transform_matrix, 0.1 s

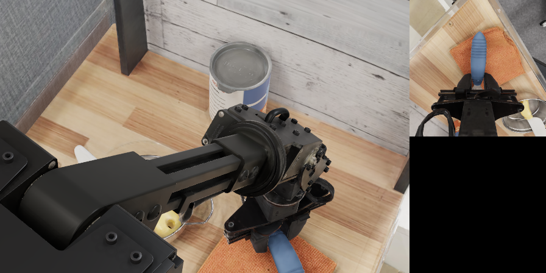R 269 -53 31, 1 0 -100, -79 62 -1, 20. Camera 13 -119 600, 47 26 -84, 48 -88 0
matrix: -0.616 -0.788 0.007 0.269 -0.788 0.616 -0.005 -0.053 0.000 -0.008 -1.000 0.031; gripper: 0.020

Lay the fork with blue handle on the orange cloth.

matrix: -0.613 -0.790 0.006 0.268 -0.790 0.613 -0.012 -0.054 0.006 -0.012 -1.000 0.019; gripper: 0.000
